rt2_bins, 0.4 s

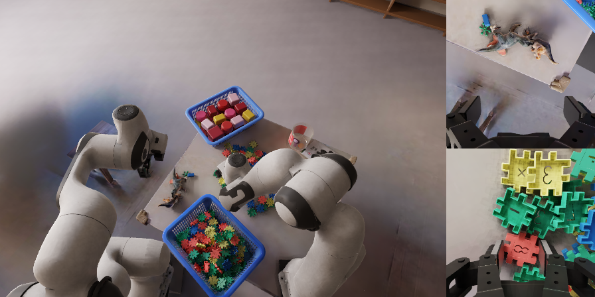R 349 -19 19, 0 1 -100, 64 -77 -1, 37. L 333 306 309, 2 2 -100, -100 4 -2, 85. Camera -119 24 1217, 51 1 -86, 4 -100 1

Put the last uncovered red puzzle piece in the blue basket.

0 132 122 170 126 127 128 255 128 128 128 128 128 128 0
